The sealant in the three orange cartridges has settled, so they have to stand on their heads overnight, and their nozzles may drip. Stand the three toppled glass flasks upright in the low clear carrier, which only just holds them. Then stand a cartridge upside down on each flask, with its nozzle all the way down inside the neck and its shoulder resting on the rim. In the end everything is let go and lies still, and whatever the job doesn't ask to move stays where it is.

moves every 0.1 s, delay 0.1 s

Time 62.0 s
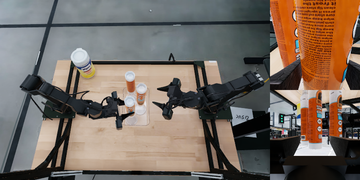C567 R521676314415540533464500407068 L496694305597513520520499402056

L500503500
L500502500
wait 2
L493496499
L486492497
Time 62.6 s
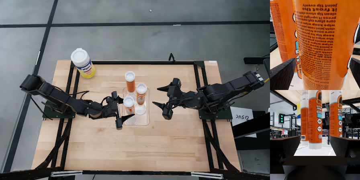C567 R521676314415540533464500407068 L496694305597513520520499402067

L476485495
L469480494
L466478494
L466478494
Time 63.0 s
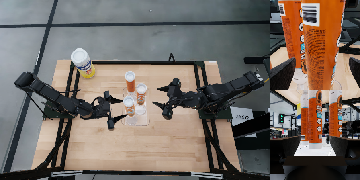C567 R521676314415540533464500407068 L486688303597513520520500402067

L473482495
L480487496
L490493498
L496497499
